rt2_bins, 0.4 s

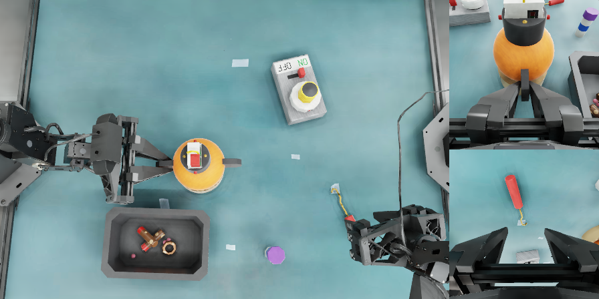R -139 -225 86, 26 24 -94, -25 95 17, 54. L -32 132 65, -2 -88 -48, -100 0 4, 10. Camera -151 35 781, 20 -2 -98, 0 -100 2

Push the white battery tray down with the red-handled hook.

0 119 120 111 110 98 153 50 128 128 128 128 128 128 255
